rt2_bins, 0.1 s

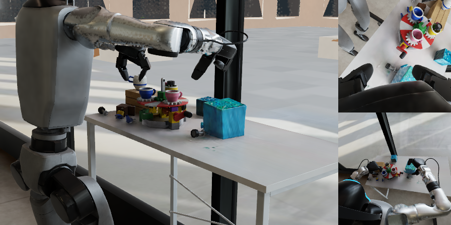R 321 -172 198, -5 64 -77, 86 42 29, 64, tips -29 38 126, -31 113 119, -53 38 50. L 318 115 140, -3 -2 -100, 47 -89 0, 35, tips 22 62 122, 25 103 125, 50 39 48. Camera -589 -1060 372, 65 72 -22, 74 -67 1

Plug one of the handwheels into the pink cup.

0 128 128 128 128 128 128 67 128 128 128 128 128 128 128 128 128 126 140 125 126 129 151 171 128 128 128 128 128 128 128 128 128
